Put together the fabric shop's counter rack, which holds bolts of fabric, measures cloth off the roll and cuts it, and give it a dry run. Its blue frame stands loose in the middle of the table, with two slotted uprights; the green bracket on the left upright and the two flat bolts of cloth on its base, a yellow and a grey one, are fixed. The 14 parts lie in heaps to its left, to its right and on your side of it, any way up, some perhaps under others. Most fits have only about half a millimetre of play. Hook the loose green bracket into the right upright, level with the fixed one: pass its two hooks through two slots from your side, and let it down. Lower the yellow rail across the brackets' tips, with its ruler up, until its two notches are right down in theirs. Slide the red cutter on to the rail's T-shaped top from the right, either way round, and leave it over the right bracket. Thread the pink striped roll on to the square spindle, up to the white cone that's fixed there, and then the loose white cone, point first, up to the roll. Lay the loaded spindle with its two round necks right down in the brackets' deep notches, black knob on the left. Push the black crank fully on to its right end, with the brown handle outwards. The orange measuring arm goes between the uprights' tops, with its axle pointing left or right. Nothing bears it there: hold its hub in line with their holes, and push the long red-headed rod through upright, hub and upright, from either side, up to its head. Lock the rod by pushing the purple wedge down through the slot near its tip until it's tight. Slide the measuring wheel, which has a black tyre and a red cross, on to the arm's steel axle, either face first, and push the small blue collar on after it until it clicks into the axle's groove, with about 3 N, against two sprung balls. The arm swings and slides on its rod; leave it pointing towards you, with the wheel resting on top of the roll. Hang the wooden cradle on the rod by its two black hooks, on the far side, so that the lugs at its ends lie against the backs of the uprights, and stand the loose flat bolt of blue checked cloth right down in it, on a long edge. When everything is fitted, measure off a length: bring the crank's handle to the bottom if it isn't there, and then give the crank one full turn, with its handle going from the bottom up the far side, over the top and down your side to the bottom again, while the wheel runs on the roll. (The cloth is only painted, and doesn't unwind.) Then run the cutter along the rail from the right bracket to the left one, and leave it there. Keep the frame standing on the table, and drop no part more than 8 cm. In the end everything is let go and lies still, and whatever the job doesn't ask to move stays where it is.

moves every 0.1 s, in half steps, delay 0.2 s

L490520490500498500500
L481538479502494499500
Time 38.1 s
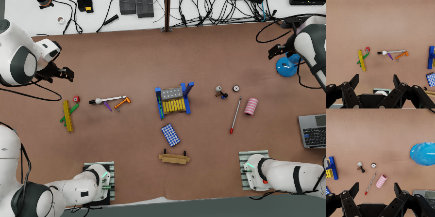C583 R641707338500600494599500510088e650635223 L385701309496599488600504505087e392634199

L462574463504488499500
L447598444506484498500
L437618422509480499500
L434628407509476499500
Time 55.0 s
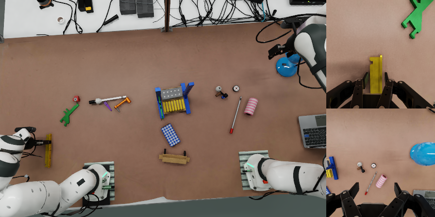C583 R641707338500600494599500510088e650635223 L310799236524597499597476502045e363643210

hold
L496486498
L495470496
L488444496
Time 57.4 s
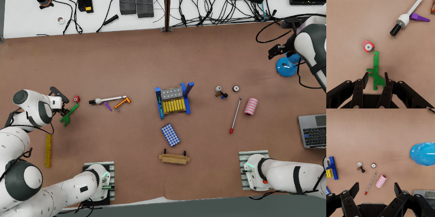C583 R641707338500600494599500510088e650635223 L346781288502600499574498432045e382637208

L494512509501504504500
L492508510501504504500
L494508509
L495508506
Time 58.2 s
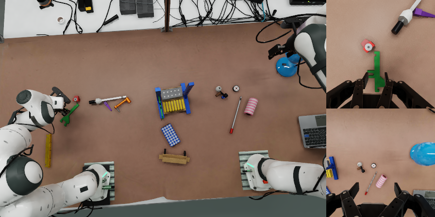C583 R641707338500600494599500510088e650635223 L346784289500600499572499431045e381638211

hold
hold
hold
L501498497
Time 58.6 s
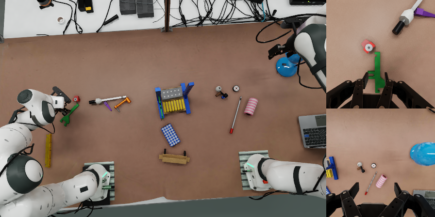C583 R641707338500600494599500510088e650635223 L346785289500600499572499431045e381638212

L501498497
L501498497
L501498497
L501498497
L498516497500498500494
L498534497502498499494
L498556497502498499494
L499574496
L501576494
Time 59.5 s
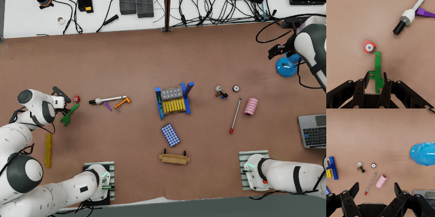C583 R641707338500600494599500510088e650635223 L345786289500600500573500431040e381639213

L502570496
L503556498
L503542501
L502530503
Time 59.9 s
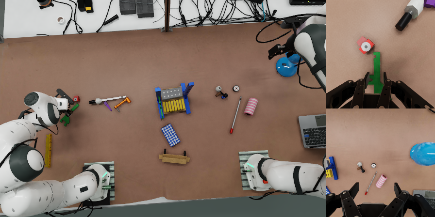C583 R641707338500600494599500510088e650635223 L345794289499600499572500431040e379642219

L502522506
L503514508
L503510508
L503508508
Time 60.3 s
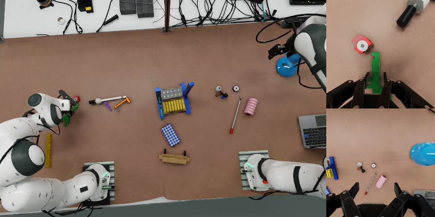C583 R641707338500600494599500510088e650635223 L345800288499600499572500431040e378644223

L505508507502496496500
L503508505502496496500
L503508505
L502506503
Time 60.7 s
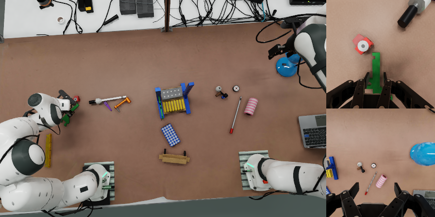C583 R641707338500600494599500510088e650635223 L345800288499600499573500432040e377644223

hold
hold
hold
hold
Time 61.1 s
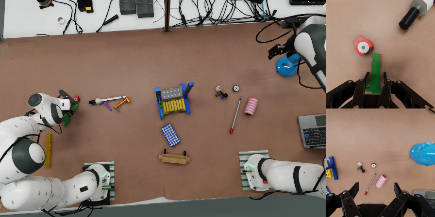C583 R641707338500600494599500510088e650635223 L346801289500600500574500433040e377645224

hold
hold
hold
hold
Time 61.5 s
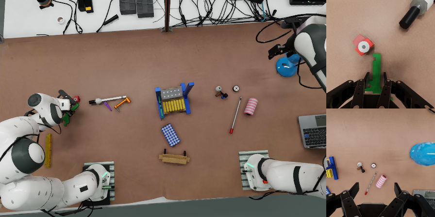C583 R641707338500600494599500510088e650635223 L345801289501600500574500432040e377645224

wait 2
R500500500500500500460 L502498499500500500460
R500500500500500500460 L502498499500500500460
R500500500500500500460 L502498499500500500462
R500500500500500500460 L502498499500500500479
R500500500500500500469 L502498499500500500480
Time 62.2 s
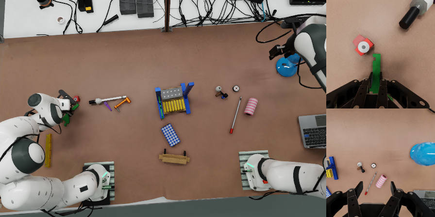C583 R641707338500600494599500510065e650635223 L345801289501600500574500432020e377645224

R500500500500500500480 L502498499500500500480
R500500500500500500494
hold
hold
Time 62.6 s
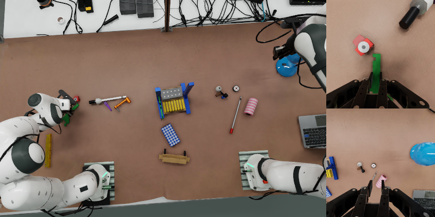C583 R641707338500600494599500510027e650635223 L345801289501600500574500432020e377645224

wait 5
R479496490499498506500 L502480499
R459490482498496511500 L502464499
R419482463495492521500 L509436499500502500490
R388472446493488529500 L518412495500504500490
R358460427490482536500 L559398491504514499490
R342454414491480540500 L597392487508524502490
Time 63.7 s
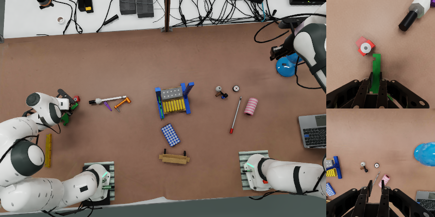C583 R635707337495600492599506511027e650634223 L346797290501600500573500432020e378643221

R336452406489478544500 L633394479511534502490
R336454402489478544500 L654396474514538503490
R338458402486478543500 L658398472514540503490
R341460403486478543500 L655400471514540503490
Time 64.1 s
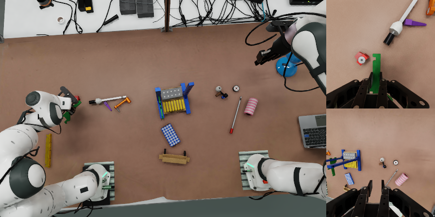C583 R611701328476596486595526518027e648634220 L359783292502600505566503425020e384637208

R340460404485478542500 L653400475514540500490
R341460405485480542500 L652400478516540499490
R341460405485480542500 L652400481516540499490
R343458406483480543500 L651400484516540499490
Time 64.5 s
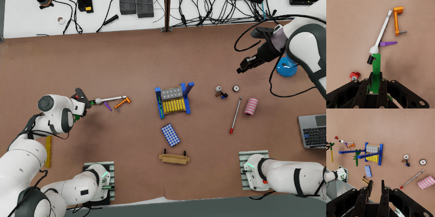C583 R589695317460589478586544524027e647633217 L381771290503599511551509414020e392633192

R343458406483480543500 L652400485515540497490
R343458409482480541500 L652402485515540497490
R350462416481482540500 L652402488517540496490
R353466424482482537500 L653402490517540496490
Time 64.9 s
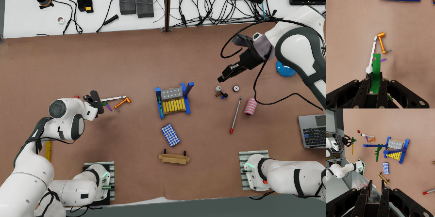C583 R561688303444575465571565527027e645633217 L408756288508598519529516406020e394633174

R374476441484486533500 L654400494515542494490
R393484454488490528500 L656398497514542495490
R417500467492494520500 L658396501513542494490
R436512474496496515500 L659398502513540494490
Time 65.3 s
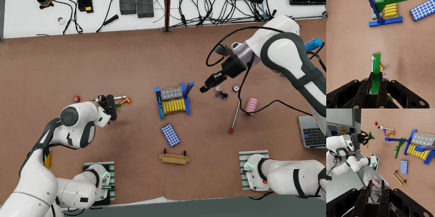C583 R540683291436561454557578525027e642634218 L431743286515596526509524403020e392634165

R457510483500498510500 L660398504513540494490
R473508489500500507500 L660400504513540494490
R485502496500500507500 L662402506512542492490
R491498497500500507500 L665404508510542490490
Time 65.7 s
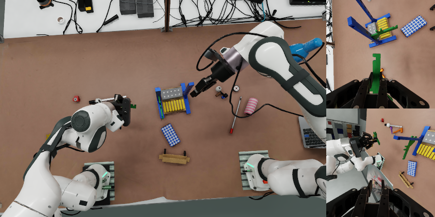C583 R532684287434557451552582524027e640634220 L454728285523593530490533406020e390635163

R492498498499500506500 L669410513509542492490
R492498498 L671412516509542492490
R494500499 L673416519507542493490
R494502499 L673416519507542493490
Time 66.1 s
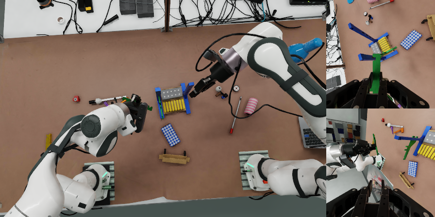C583 R531684287434556451551582524027e640634220 L477713283534589531472541413020e390634166

L656426522504538492490
L640434523504532492490
L612450525503526493490
L591460523502520496490
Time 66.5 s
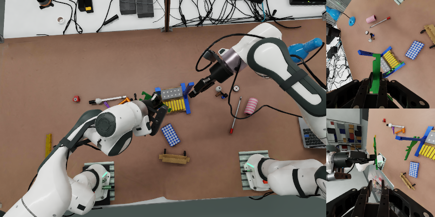C583 R531684287433555451550583524027e640634220 L500701282543585528456548424020e393633174

L571470522501516497490
L557476519501512497490
L540484519499508498490
L527492518
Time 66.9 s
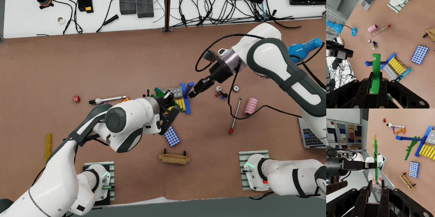C583 R530684287433555451550583524027e640634220 L512695283548584526450551430020e397632180

L520496518
L515498519
L515498519
L514500517
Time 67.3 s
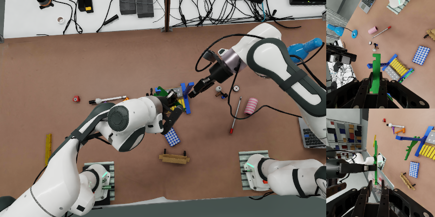C583 R530684287433555451550583524027e640634220 L514694283549583525448551432020e398632182

L510500515
L502500511
L497500507
L494498502
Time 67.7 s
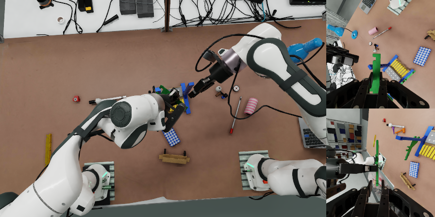C583 R530684287433555451550583524027e640634220 L516694284550583524448551431020e400633184

L493498497
L494498495
L495498493
L495498493
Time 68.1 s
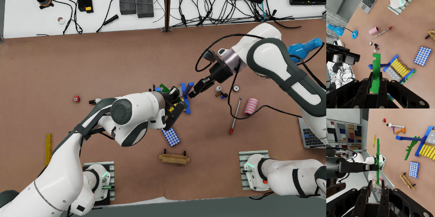C583 R530684287433555451550583524027e640634220 L516694286550584524448550431020e400633185

L495498493
L495498493
L494498495
L495500496
L495502496
L496504498
L496504498
L497504499
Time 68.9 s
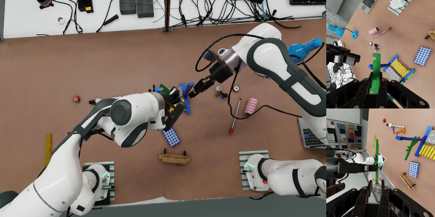C583 R530684287433555451550583524027e640634220 L516693285550583524448551431020e400633185

hold
hold
hold
hold
